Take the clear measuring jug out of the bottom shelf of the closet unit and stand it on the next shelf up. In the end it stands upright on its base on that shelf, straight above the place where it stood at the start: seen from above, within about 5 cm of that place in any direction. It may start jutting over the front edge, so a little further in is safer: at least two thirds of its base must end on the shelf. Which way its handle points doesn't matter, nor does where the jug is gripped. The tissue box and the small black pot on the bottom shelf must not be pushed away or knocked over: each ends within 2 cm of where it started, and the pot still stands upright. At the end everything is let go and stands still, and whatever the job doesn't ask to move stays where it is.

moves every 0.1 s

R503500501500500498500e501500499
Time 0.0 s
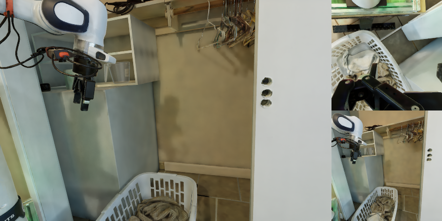C513 R421524393470595495437485576083e354452315

R511501506500500494500e505499498
R524500513499501488500e511498496
R537499523500501480500e518497493
R546494537501501473500e526496491
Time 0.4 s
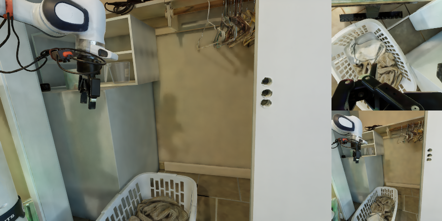C513 R428524397484599495435493576083e356452314

R551486553504500469500e534495491
R550476570509498466500e539494493
R544465587514496465500e542493497
R532454602520494466500e544492501
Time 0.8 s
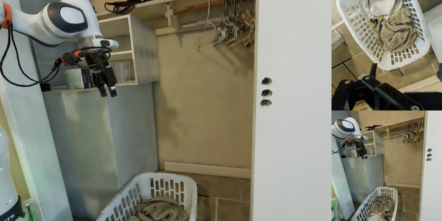C513 R443517417521598506434510574083e366451311

R513445613525490468500e544492505
R492438618529487472500e542493509
R469435617531483477500e539493512
R450435610531481482500e536494515
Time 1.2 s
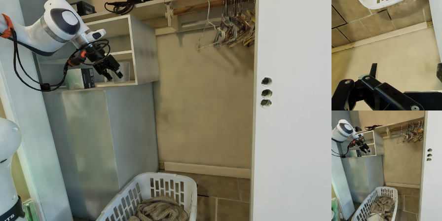C513 R440500452546580539426510566083e377449312

R436438598529479487500e532495516
R429445583526479491500e528495517
R430453566523481494500e523496516
R441463549518484497500e517497515
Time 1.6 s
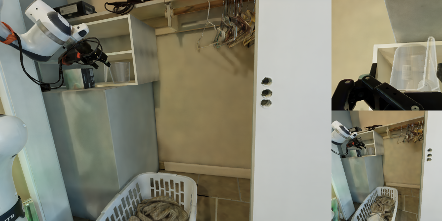C513 R419485476541561568413503549083e385448316

R459474532512489499500e512497511
R479483519507495499500e507498508
R493488511504498499500
R499491508503500500500
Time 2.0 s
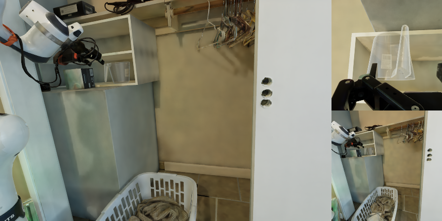C513 R411481481536556574410501543083e387448317

R500492507
R500493507
R499493507
R499494506
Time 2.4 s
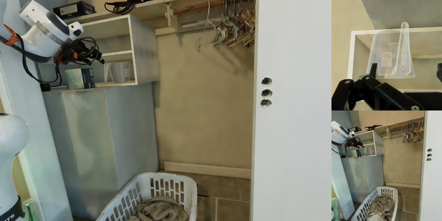C513 R411480482536555575410500543083e387448317

R500497505
R500498503
hold
hold
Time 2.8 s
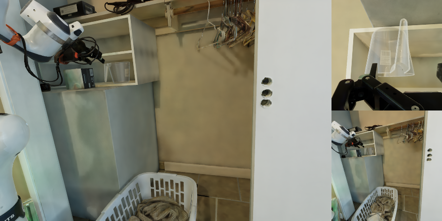C513 R411479483536555576410500543083e388448319

hold
hold
R504508511
R507514521
R510519528
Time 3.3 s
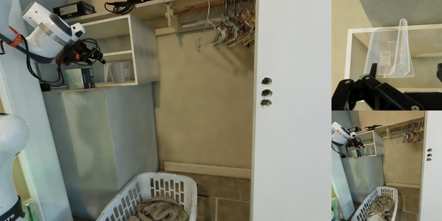C513 R411481485536554576410499543083e388447321

R511519531
R509513525
R510509520
R510506515
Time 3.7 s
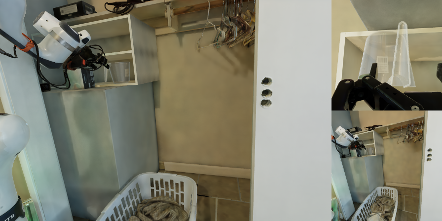C513 R413486493535555576409500542083e387445330

R510505511
R510505509
R510504508
R509504508
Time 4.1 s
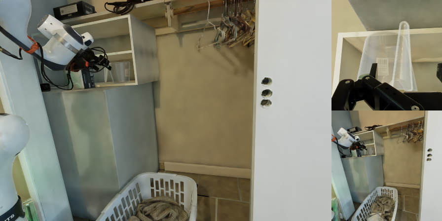C513 R414488496535555576409500542083e387445333

R509504508
R509504508
R508503506
R508501504501501499460
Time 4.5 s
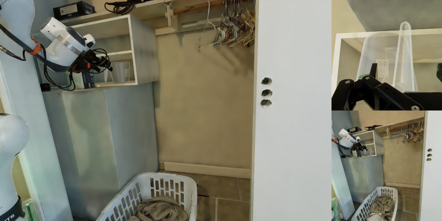C513 R415490498535555576409500542083e386445336

R507500502501501499460
R506499500501501499460
R505499499500501500460
R505498499500501500460
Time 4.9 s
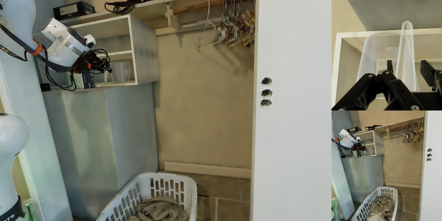C513 R416490498536554576410500543042e386444336

R504499499500500500460
R502499499500500500469
R500500500500500500474
R498500500500500500474
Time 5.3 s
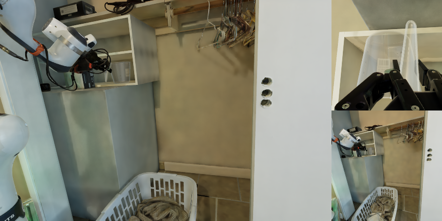C513 R417489498537554576410500543026e386444337

R498500500500500500474
hold
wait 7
R498492495
R497483491500499501490
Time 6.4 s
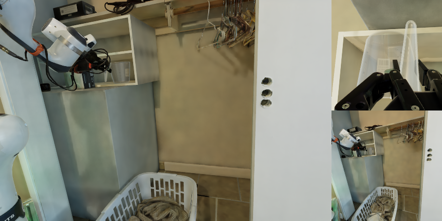C513 R417489498537554576410500544026e386444336

R493482477
R488484462
R485489452
R482496442
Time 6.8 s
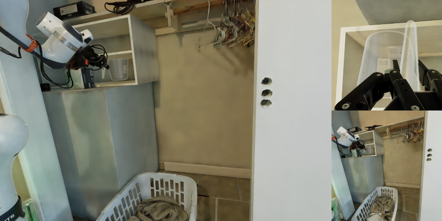C513 R415484495536553577410498544026e386445332

R482500437497499499490
R483502438497499499490
R484492437497499499490
R484482436498499498490
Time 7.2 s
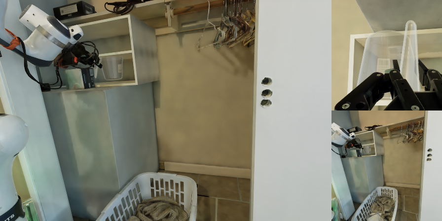C513 R410482480536553576410498544026e386449315

R487463448
R489450461498498499490
R492442474497498500490
R495438485497498500490
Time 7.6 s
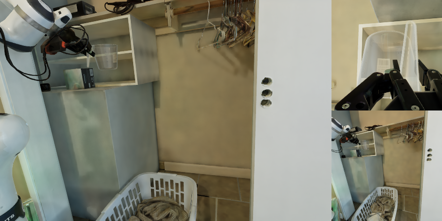C513 R408467469537553576411498545026e389453304

R496436495497498500490
R497436500497498499490
R500437509497498499490
R502439518496498499490
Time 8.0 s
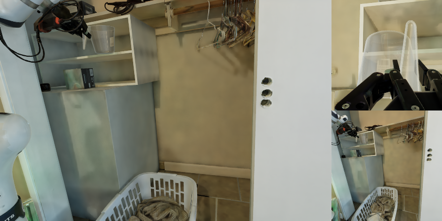C513 R408448468537552577410498544026e391453305

R502460519496498499490
R501480517496498500490
R500496512496498500490
R501503506496498500490
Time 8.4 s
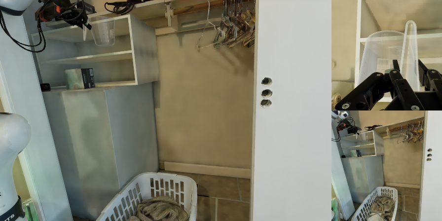C513 R409438472537552577410498544026e390450312

R500503501496498500490
R500502499496498500490
R500501499497498500490
hold
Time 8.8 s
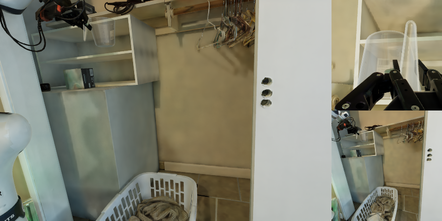C513 R409438472536554576410500543026e391450313

hold
hold
hold
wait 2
R504502515
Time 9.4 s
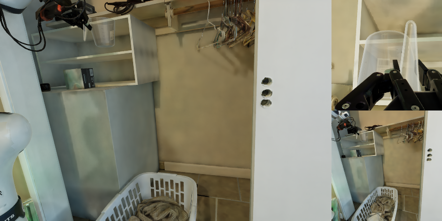C513 R409438472536555576410500543026e392450313

R508503529
R511503539
R513502548
R513501553
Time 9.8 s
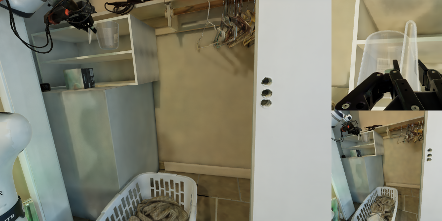C513 R412441481536556575410500543025e391448321

R512499551
R512498547
R510496540
R509495534
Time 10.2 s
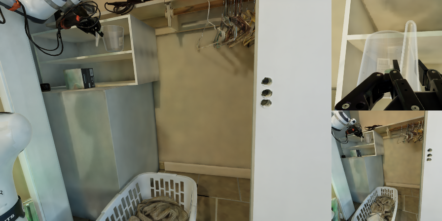C513 R415442493536556575410500543025e389445332

R508495527
R508495522
R507495518
R506495514
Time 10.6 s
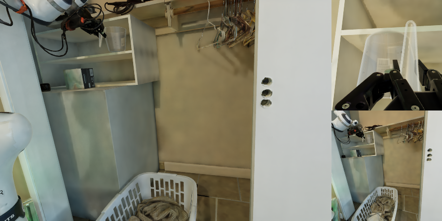C513 R416442500536556574410501543025e388445339

R505498511
R505501509
R504503508
R505505508
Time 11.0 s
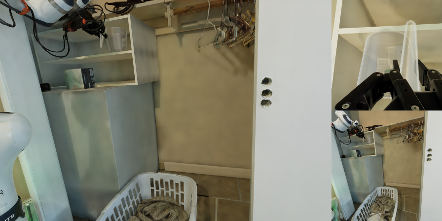C513 R417443502536556575410501543025e388444341

R504505507
R504504505
R503504504
R503504503
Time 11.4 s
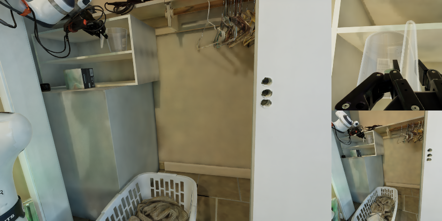C513 R417443503536555575410501543025e388444342

R503504503
R503504503
R503504502
R502503501
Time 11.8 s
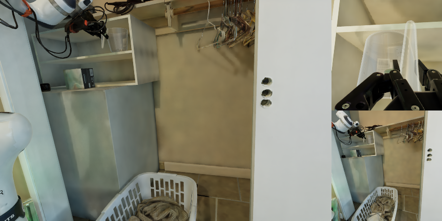C513 R418443504536554576410501543025e388444342

R501503499
R500503498
R500503498
R499503498499500500529
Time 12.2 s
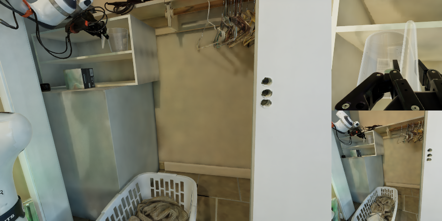C513 R418443504536554576410500543025e388444342

R499503498499500500529
R499503498499500500529
R500501498499500500521
R500497498500500500508
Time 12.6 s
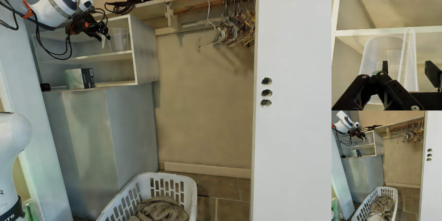C513 R418446504536555575410501543054e388444342

R500494498
R500494498
R500494498
R500495498
R500496498
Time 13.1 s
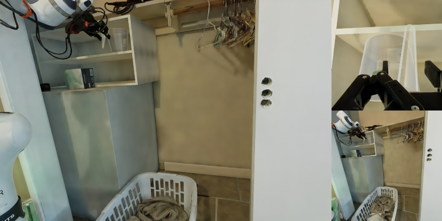C513 R418445504536555576410500543054e388444342

R500498498
hold
R493491486499500500529
R487482473499500500529
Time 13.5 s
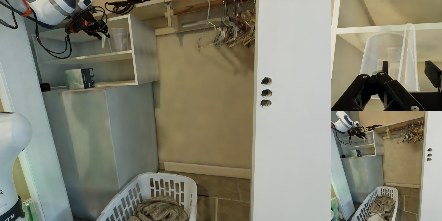C513 R417443503536555576410500543060e388445340

R480470457500500500529
R477463446500500500516
R485472457
R495485473
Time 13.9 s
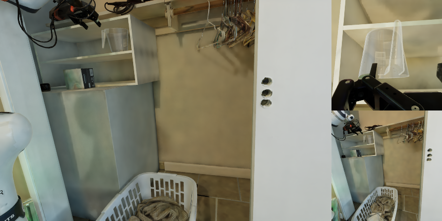C513 R410432490533556576409498541083e389445332

R502498490501501497500
R505507501500502497500
R504509503500502496500
R505506503500502496500
